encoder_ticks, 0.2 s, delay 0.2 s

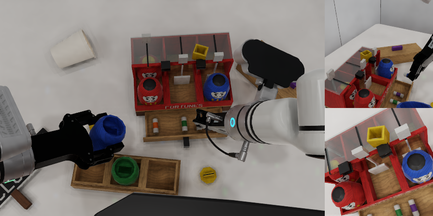R joints 50 83 32 112 -138 64 112, 318 -78 107, 32 25 -91, -30 -89 -35, 10. L joints -3 -73 -58 -108 76 -34 62, 291 98 182, 34 -74 -57, -91 -42 0, 52. Camera 105 21 764, 36 -3 -93, -8 -100 0
2616,2996,2411,3326,479,2773,3320,10,2015,1217,1388,815,2917,1662,2758,52

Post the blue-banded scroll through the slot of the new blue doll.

2421,2860,2570,3342,781,2520,3320,0,2015,1217,1388,815,2917,1662,2758,11
